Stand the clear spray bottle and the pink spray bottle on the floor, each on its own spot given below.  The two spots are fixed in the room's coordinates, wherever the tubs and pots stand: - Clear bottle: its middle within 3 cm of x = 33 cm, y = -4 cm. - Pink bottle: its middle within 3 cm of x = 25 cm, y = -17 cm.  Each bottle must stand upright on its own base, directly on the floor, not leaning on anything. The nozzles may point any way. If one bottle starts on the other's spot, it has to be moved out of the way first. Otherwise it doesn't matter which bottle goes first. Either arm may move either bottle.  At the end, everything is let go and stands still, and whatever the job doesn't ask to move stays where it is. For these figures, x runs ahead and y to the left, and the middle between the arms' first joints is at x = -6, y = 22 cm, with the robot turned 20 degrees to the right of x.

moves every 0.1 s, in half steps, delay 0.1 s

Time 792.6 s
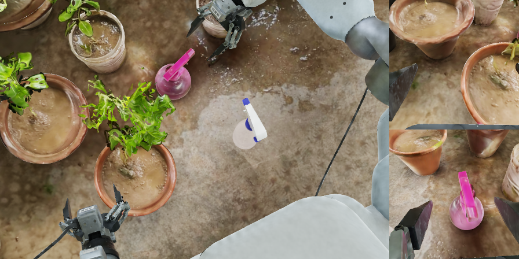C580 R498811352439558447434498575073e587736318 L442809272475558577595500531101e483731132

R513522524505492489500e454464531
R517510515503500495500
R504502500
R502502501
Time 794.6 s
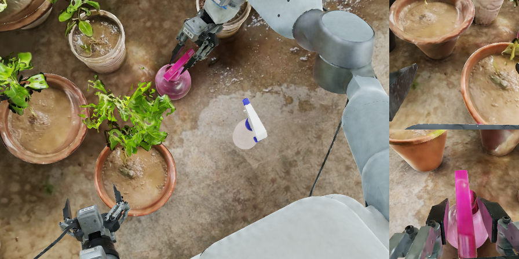C580 R488827345446560441426500568025e563733322 L442809272475558577595500531101e483731132

R505502504501500498485
R505502504501500498487
R503502504500500500487
R504500502500500500487
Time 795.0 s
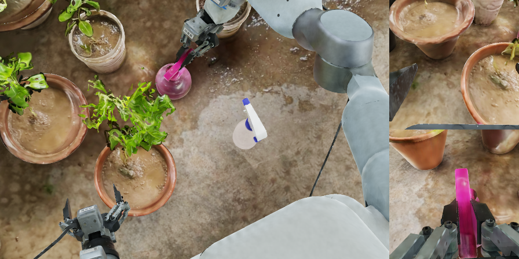C580 R488827345447561441426500567013e563733323 L442809272475558577595500531101e483731132

R503490504e527498504
R504480502
R501462503e558488513
R498450499
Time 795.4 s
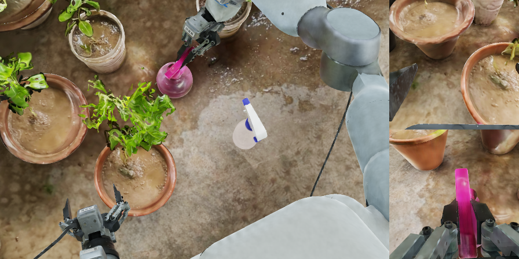C580 R489824346447561441426501568013e566732323 L442809272475558577595500531101e483731132

R496464498
R494482499
R496496500
hold
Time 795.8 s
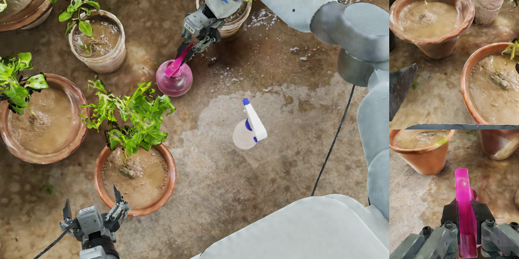C580 R489819345447561441426500567013e574730325 L442809272475558577595500531101e483731132

hold
hold
R497498501
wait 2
R522498504500520500490
R546498506500540500490
R575504501501546498490
R563500488500544500490
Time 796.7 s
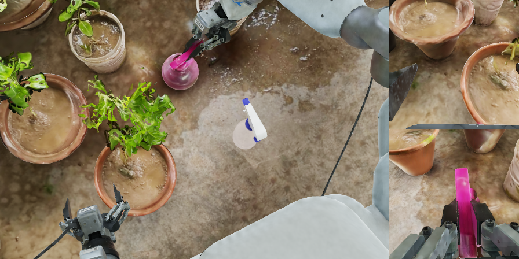C580 R495820349436562454441500581013e590729322 L442809272475558577595500531101e483731132

R552494485498542504490
R558496490499544502490
R562500492498546499490
R562498490497544501490
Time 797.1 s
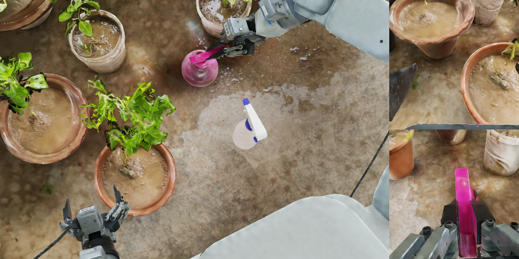C580 R506819350424562479472499596013e616725312 L442809272475558577595500531101e483731132

R558498490499544502490
R563500495500546500490
R562500492498544499490
R561502489498544499490e556468449
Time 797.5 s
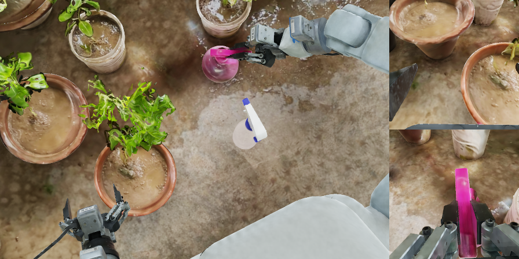C580 R518819352421561506507499600013e633718302 L442809272475558577595500531101e483731132

R560508491498546499490e545474453
R560512491497546501490
R546524491497524501490
R531534491
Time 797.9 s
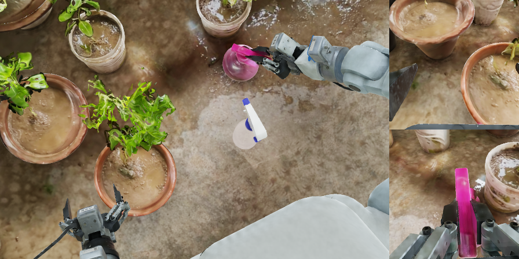C580 R530821352427561529537500593013e640714295 L442809272475558577595500531101e483731132

R518534500
R510532498
R502518496501500498531
R503508499501500498531
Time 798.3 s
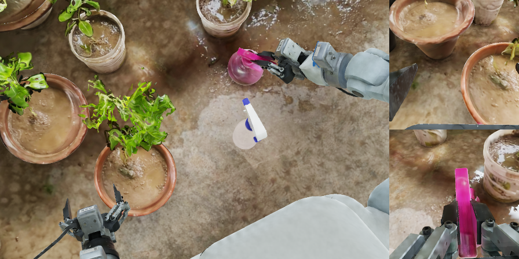C580 R533826352427561530539501592015e640716294 L442809272475558577595500531101e483731132

R502504496500500500527
R502504496500498500510
R502504496
R504504497
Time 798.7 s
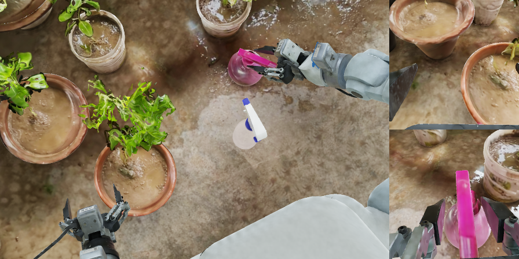C580 R533827352427561530539501592043e640716294 L442809272475558577595500531101e483731132

R504502497
R504502497
R504502497
R504502497
R504502497
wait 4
R514488494500500500528
